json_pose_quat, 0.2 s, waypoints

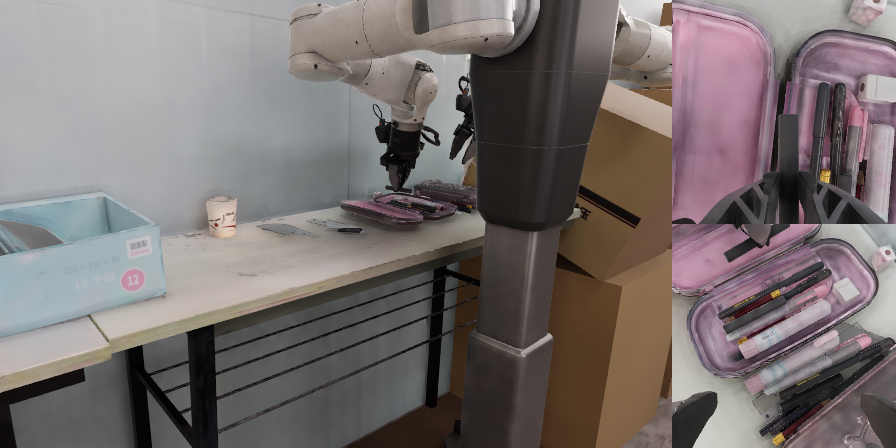R 281 -283 142, 28 37 -89, 80 -60 0, 82. L 358 -130 75, 24 -19 -95, 0 -98 20, 10. Camera -405 869 315, 68 -69 -26, -71 -70 1
{"right": {"position": [0.281, -0.283, 0.142], "rotation": [0.106, -0.870, -0.432, -0.213], "gripper": 0.082}, "left": {"position": [0.358, -0.130, 0.075], "rotation": [0.100, 0.987, 0.014, 0.121], "gripper": 0.010}}

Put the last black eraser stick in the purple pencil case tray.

{"left": {"position": [0.376, -0.147, 0.075], "rotation": [0.115, 0.986, -0.002, 0.120], "gripper": 0.000}}
